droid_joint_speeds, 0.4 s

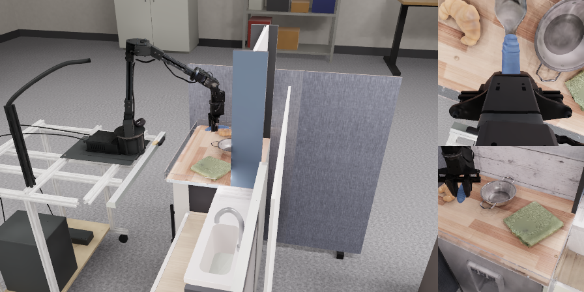R joints 23 8 24 3 59 -6, 268 113 67, -1 0 -100, 43 -90 0, 23. Camera 567 -1086 660, -20 86 -48, 97 23 0

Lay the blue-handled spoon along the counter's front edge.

[-0.10, -0.12, 0.20, -0.01, -0.06, -0.81, 1.00]
